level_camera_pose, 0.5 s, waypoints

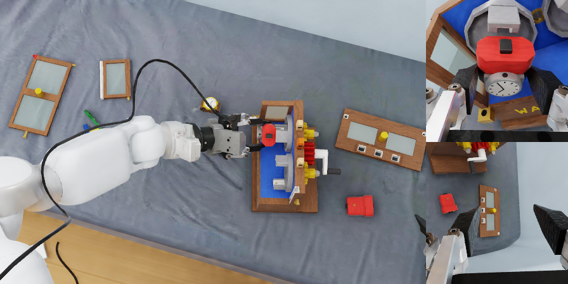R 371 1086 251, -32 65 69, 22 -66 72, 55. L 116 1285 453, 88 43 22, -3 51 -86, 47. Camera 1417, 0 95 32, 100 0 0
R593771313468565569522434572055 L529821363588543522497551414047

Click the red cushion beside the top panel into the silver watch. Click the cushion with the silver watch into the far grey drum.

R593772313 L529820363588542522497551414039
